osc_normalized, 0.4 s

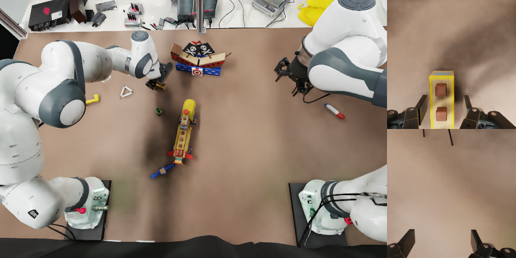R 399 -327 290, 0 0 -100, -74 -67 0, 81. L 582 247 20, -1 2 -100, -89 45 2, 56. Camera 10 0 946, 31 4 -95, 1 -100 -4

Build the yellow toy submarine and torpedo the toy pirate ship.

[0.000, 0.000, 0.000, 0.000, 0.000, 0.000, -0.85, 0.000, 0.000, 0.000, 0.000, 0.000, 0.000, -0.17]
